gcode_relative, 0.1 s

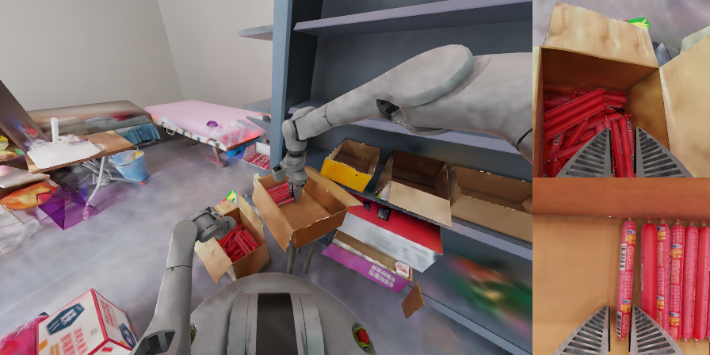R 598 -108 471, 6 -9 -99, 91 41 2, 25. L 572 197 295, 60 -7 -80, 49 -75 44, 28. Base. Camera 38 24 987, 81 0 -58, 0 -100 0

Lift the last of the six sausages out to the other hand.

T1 G91 G1 X0.5 Y-0.7 Z-1.1 A0.0 B0.0 C0.0 S23.9
T2 G91 G1 X-1.5 Y2.3 Z10.3 A0.1 B-1.2 C0.2 S29.2
